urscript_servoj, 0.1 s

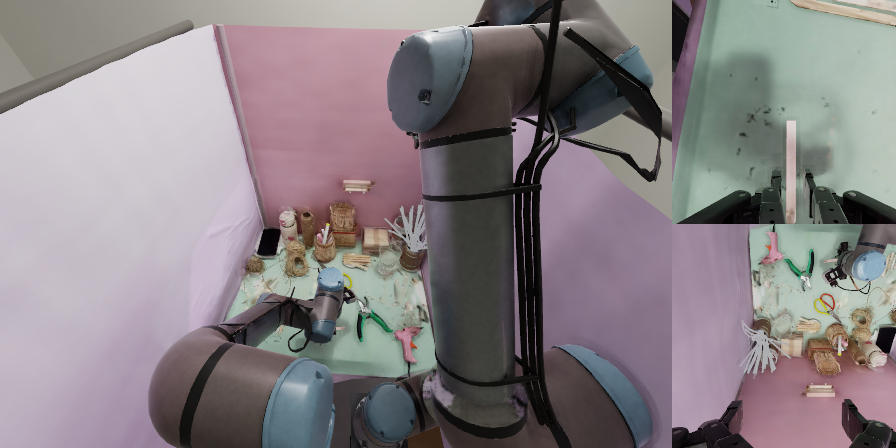R joints -73 -77 -48 -120 81 18, 370 -237 720, 46 -2 -89, 3 100 -1, 88. L joints -101 -85 -144 -40 90 74, 287 -20 37, 0 0 -100, 99 10 0, 22. Camera -127 -34 987, 70 0 -71, 2 -100 1
servoj([-1.2660, -1.3430, -0.8310, -2.0900, 1.4136, 0.3064]) # right
rq_move(0) # right
servoj([-1.7582, -1.4866, -2.5218, -0.7040, 1.5769, 1.2924]) # left
rq_move(191) # left

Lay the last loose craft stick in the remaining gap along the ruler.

servoj([-1.7586, -1.5106, -2.5330, -0.6695, 1.5768, 1.2899]) # left
rq_move(190) # left
